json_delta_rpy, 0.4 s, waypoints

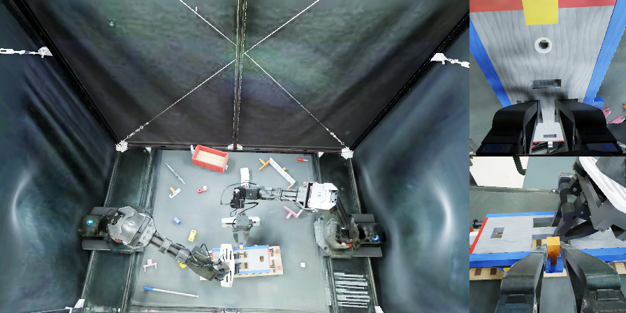R -71 -34 132, -87 -5 -48, -7 100 2, 13. L -125 -27 82, 26 -41 -87, 96 4 27, 15. Camera -229 15 1235, 45 -1 -89, 2 -100 2

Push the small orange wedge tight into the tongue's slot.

{"right": {"position": {"x": 1.9, "y": -1.9, "z": -11.4}, "rotation": {"roll": 0.0, "pitch": -0.8, "yaw": 0.1}, "grip": 0.00}, "left": {"position": {"x": -0.7, "y": -8.1, "z": 9.3}, "rotation": {"roll": -2.1, "pitch": 0.1, "yaw": 0.0}, "grip": 0.00}}
